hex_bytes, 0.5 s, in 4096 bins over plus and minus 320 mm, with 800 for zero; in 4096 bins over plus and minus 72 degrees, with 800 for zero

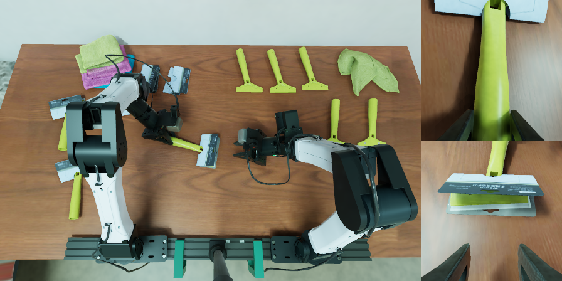R 97 746 236, -82 56 9, 12 2 99, 38. L -126 762 281, 54 77 -33, -21 -26 -94, 27. Camera 794, 1 94 34, 100 -1 0

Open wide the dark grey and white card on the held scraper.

8457FC98477283684A9B67FA7FC7FD81A78B7E5FFF
